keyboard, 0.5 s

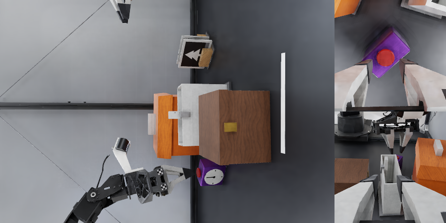R -484 1 191, -1 7 -100, -100 -7 0, 20. L -515 138 -157, -7 98 19, 92 0 38, 30. Camera 227, -98 17 -2, 17 98 0

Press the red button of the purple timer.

L> d25 r73 s33 z10
